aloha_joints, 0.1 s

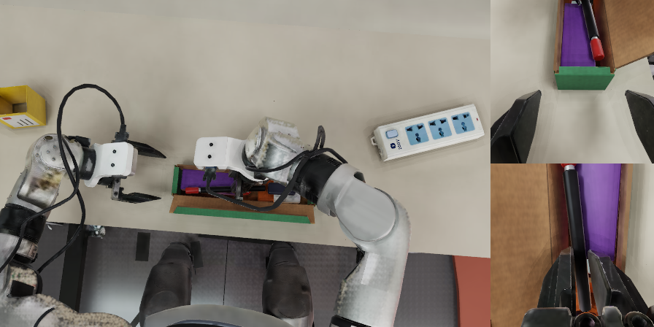R joints -97 -24 97 19 63 42 51, 249 16 39, -27 26 -93, 96 6 -27, 11. L joints -21 63 -24 14 -31 -4 -76, 245 151 45, 4 -82 -58, -100 -6 2, 65. Camera 132 -12 852, 19 3 -98, 14 -99 0
[-0.373, 1.105, -0.411, 0.242, -0.538, -0.061, -1.333, 0.80, -1.685, -0.426, 1.692, 0.335, 1.104, 0.738, 0.896, 0.13]

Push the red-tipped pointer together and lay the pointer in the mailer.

[-0.373, 1.069, -0.441, 0.210, -0.513, -0.043, -1.277, 0.81, -1.707, -0.434, 1.685, 0.330, 1.110, 0.753, 0.915, 0.00]
